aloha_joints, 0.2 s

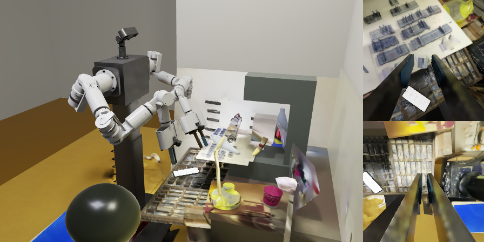R joints -33 55 49 -104 57 114 46, 444 -348 42, 21 -1 -98, -1 -100 0, 8. L joints 10 111 9 -64 -49 65 -71, 512 -81 23, 53 -26 -81, -44 -90 0, 31. Camera 939 -1617 742, -32 88 -34, 94 34 0
[0.180, 1.934, 0.162, -1.125, -0.864, 1.141, -1.240, 0.33, -0.570, 0.965, 0.856, -1.808, 0.994, 1.988, 0.808, 0.08]

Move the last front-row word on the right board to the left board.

[0.181, 1.930, 0.162, -1.125, -0.865, 1.135, -1.231, 0.33, -0.568, 0.969, 0.857, -1.808, 0.996, 1.989, 0.810, 0.06]
